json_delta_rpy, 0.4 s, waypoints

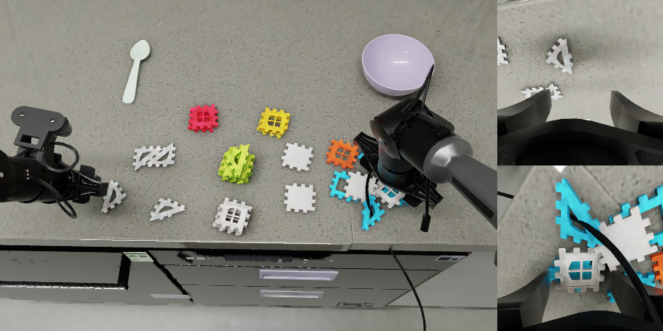R 313 -232 23, 12 -19 -97, 73 68 -4, 65. L 288 299 90, 43 -13 -89, 20 98 -5, 62. Camera 4 -5 715, 45 4 -89, 2 -100 -3

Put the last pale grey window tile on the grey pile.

{"right": {"position": {"x": -0.1, "y": -0.1, "z": -0.3}, "rotation": {"roll": 0.0, "pitch": -0.2, "yaw": -0.2}, "grip": 0.30}, "left": {"position": {"x": -0.1, "y": 0.0, "z": 0.0}, "grip": 0.73}}
